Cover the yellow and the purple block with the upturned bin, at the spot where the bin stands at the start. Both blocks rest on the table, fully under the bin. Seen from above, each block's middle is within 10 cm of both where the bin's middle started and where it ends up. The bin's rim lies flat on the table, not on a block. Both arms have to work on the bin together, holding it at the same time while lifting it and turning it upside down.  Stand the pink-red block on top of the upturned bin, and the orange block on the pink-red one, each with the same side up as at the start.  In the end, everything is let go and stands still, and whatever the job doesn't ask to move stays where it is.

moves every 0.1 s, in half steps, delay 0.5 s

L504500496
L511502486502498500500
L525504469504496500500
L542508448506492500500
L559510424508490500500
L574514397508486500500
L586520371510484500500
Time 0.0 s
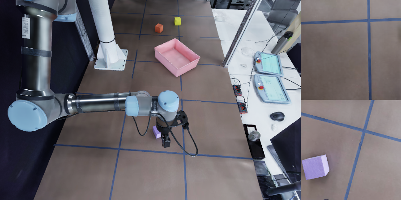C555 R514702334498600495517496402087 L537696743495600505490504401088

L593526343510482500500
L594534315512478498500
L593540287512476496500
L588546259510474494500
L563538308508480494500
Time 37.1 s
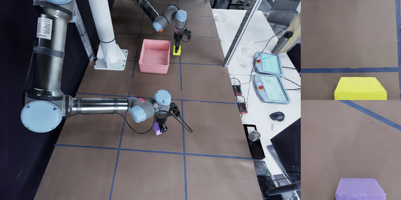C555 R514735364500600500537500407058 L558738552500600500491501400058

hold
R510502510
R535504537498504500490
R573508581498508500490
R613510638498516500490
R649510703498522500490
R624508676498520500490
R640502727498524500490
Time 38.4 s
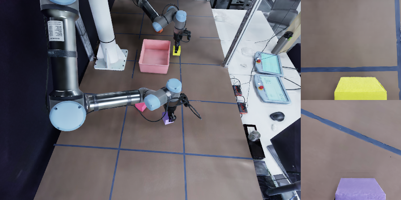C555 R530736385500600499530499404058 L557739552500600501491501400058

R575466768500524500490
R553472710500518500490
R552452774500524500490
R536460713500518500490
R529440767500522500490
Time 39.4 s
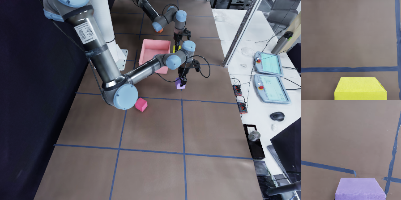C555 R555730453500600498509498400058 L557738552500600501491501400058

R479428695502516500490
R478438659502514500490
R484454611500510500490
R488472566500506500490
R493486534
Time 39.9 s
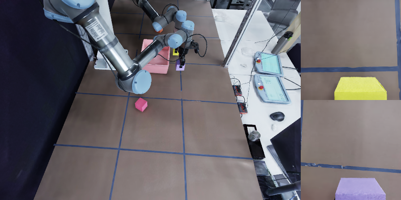C555 R557720490500600499498499400058 L557738552500600501491501400058

R497494516
R498498508
R500500504
hold
hold
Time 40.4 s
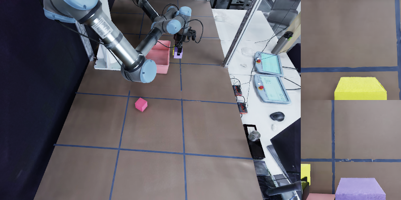C555 R554712511500600500492500400058 L557738552500600501491501400058

hold
R500512500 L500502500
R500524500 L500506500
R500534500 L500508500
R500542498 L500512500
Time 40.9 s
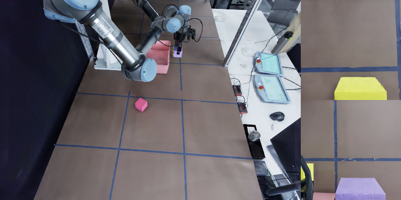C555 R554711513500600500491500400058 L557738552500600501491501400058

R500548496 L500514500
R500550496 L500514498
R500552496 L500514498
R500550498 L500514498
R500552498 L498514498
R500552498 L498514498
R500552498 L498514500
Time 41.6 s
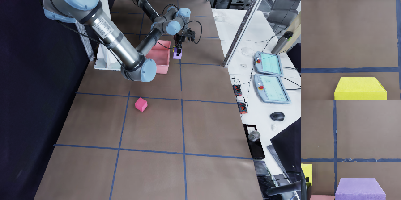C555 R554716513500600500491500400058 L557739552500600500491501400058

R500552496 L498514500
R500552496 L498514500
R498552496 L498514500
R498552496 L498514500
R500550498 L500514500
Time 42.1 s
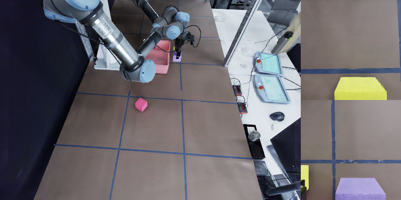C555 R554724513500600500491500400058 L557741552500600500491501400058

R500548498 L500514500
R500544498 L500512498
R500542496 L498512498
R500538496 L498510498
R500536496 L498510498
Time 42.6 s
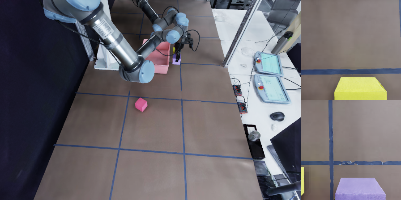C555 R554731513500600500491500400058 L557743552500600500491500400058

R500532496 L498510498
R500528498 L498508498
R500526498 L498508498
R500524498 L498506500
R500522498 L498506500
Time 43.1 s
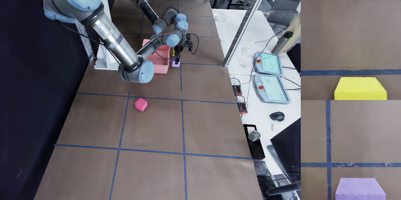C555 R554737513500600500491500400058 L557745552500600500491501400058

R500518498 L500506500
R500516498 L500506500
R500514498 L500506500
R500514498 L498506500
R500512500 L498504498
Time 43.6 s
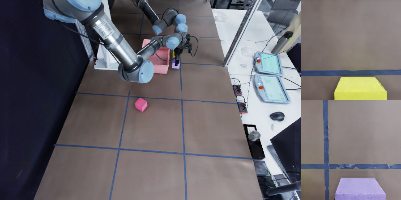C555 R554742513500600500491500400058 L557746552500600500491501400058

R500512500 L498504498
R500510500 L498504498
R500508500
R500508500
R500508500 L500502500
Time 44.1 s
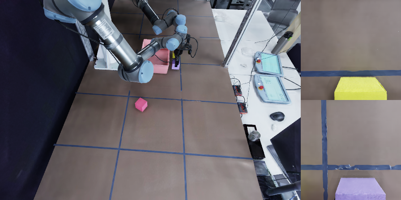C555 R554744513500600500491500400058 L557746552500600500491501400058

R500508500
R500508500
R500508500
R500506500 L500502500
R500506500
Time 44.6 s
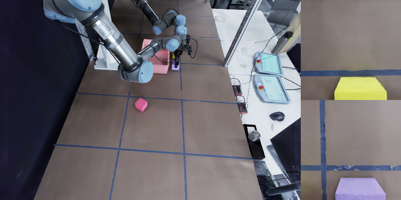C555 R554745512499600500491499400058 L557747551500600501491501400058

R500506500
R500504500
hold
hold
hold
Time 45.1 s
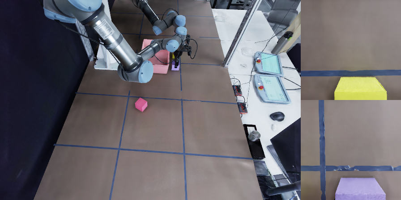C555 R554747512499600500491499400058 L557747551500600501491501400058

hold
R502500500500500500520 L500500500500500500521
R500500500500500500520 L500500500500500500521
R500500500500500500520 L500500500500500500521
R500500500500500500520 L500498500500500500521
R500488500500500500516 L500486500500500500519
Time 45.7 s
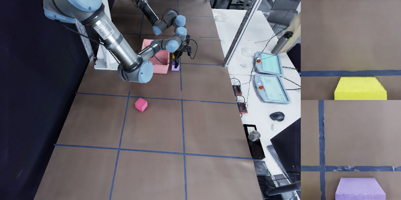C555 R554747512500600500491500400058 L557747551500600501491501400058

R500476500 L500474500
R500464500 L502464500
R502454498 L502456502
R502452498 L504452504
R502450496 L502450506
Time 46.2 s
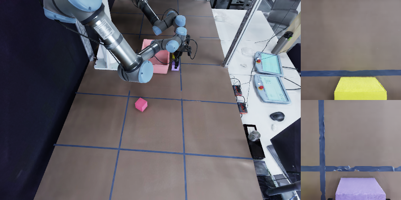C555 R554747512500600500491500400077 L557747551500600501491501400077

R502450496 L502450506
R502450496 L502450506
R500462496 L502462506
R500474496 L502474504
R500484498 L502486504
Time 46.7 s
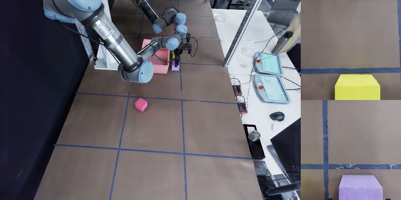C555 R554742513500600500491500400078 L557742551500600500490500400078

R500492498 L502492504
R502496498 L502496504
L504498504
L504498504
L502500504
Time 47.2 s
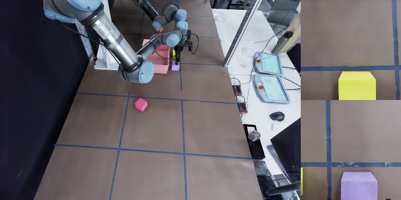C555 R554736513500600500491500400078 L557736551500600500490500400078

hold
hold
hold
hold
hold
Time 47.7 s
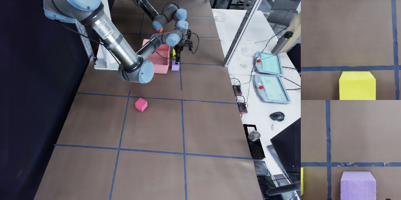C555 R554735513500600500491500400078 L557735551500600500491501400078

R496500488502496498460 L498500510498504498460
R493500476502492496460 L497500522498508496460
R489500466502488494460 L495500532496512494460
R489498460502486492490 L495500540496514494490
R486498456502484490460 L496498544496514492460
R486498454502484490471 L496498546496516492469
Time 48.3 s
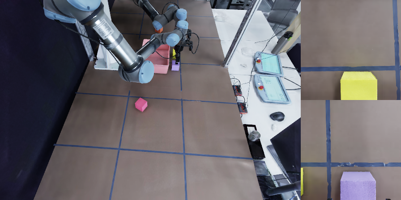C555 R554735512500600500491500400078 L557735552500600501491501400078

R486498454504484492482 L496498546496514492482
R486500456504480490482 L496498546496520490482
R486500456504476488495 L496498546494524488491
R486498456504474486500 L496498544494526486500
R486498456505470484500 L494500544491530484500
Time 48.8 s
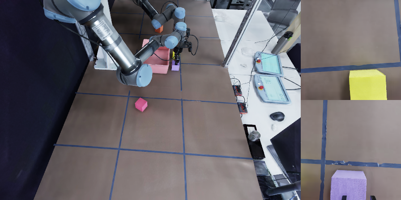C555 R553736508503600501497501400037 L556736556503600499485499401038

R484498457505466482500 L494500544491534484500
R485500459505466482500 L491500542491534484500
R485498461505464482500 L491500540491536482500
R487498460505462480500 L491500540491536482500
R485498461505462480500 L491500538491538480500
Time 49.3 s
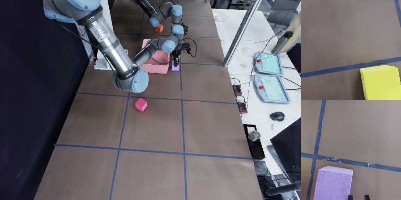C555 R551735501508600503508502400020 L556735564508600495474498403020

R485500461507460480500 L489500538491538480500
R481500463507460480500 L487502538491540480500
R479500465507458480500 L483502537491540480500
R475500467507458478500 L481502535489542480500
R473500469507458478500 L477502535489542480500
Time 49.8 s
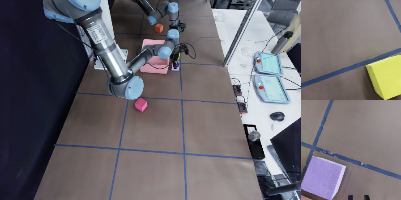C555 R549735494517598508526503403020 L555735570515598489458496410020

R469500471507458478500 L473502531489542480500
R467500473505458478500 L469502529489542478500
R463500477505456478500 L467502525489542478500
R461502481505456478500 L463504521489544478500
R458502487507456478500 L461504517489544478500
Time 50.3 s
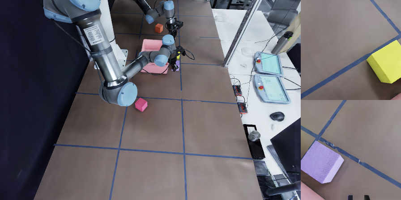C555 R546736488525596516546503411020 L554735576522596481439498420020

R456502492507456478500 L458504513489544478500
R456502496507456478500 L458504509489542478500
R454502498507458478500 L456504508489542478500
R454502502507458478500 L456504504489542480500
R454504504507458478500 L454506502491542480500
